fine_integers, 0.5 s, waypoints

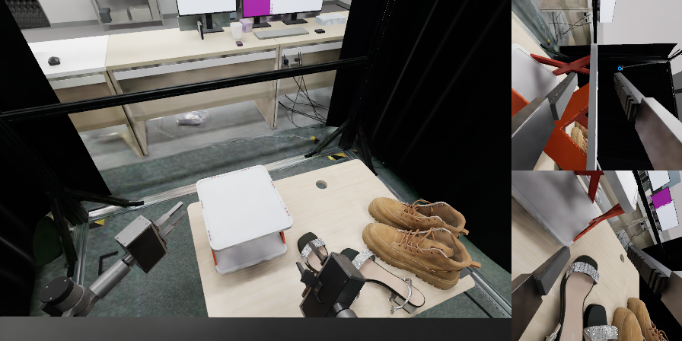R 433 -136 146, 87 21 -46, 50 -42 76, 63. L 558 223 173, 84 -54 -1, 0 0 100, 40. Base. Camera 142 2 779, 69 0 -72, 0 -100 1
43258,-13614,14607,19314,14018,13455,6271,55818,22277,17331,14304,7840,7797,3957,0,0,0

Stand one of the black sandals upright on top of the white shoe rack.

41476,-21234,12581,26823,11498,10330,8098,55820,22282,17333,14301,7844,7794,4025,0,0,0
